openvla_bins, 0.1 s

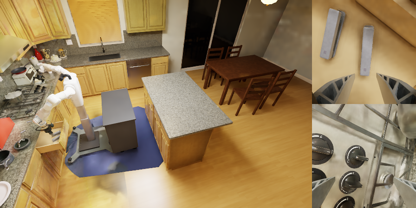R -1892 -330 2443, -47 85 23, -68 -18 -71, 85. L -1316 387 1930, 3 73 68, 82 37 -44, 30. Camera 1444, 0 -77 -64

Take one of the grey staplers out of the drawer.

128 128 128 128 128 128 255 127 132 130 129 132 129 139
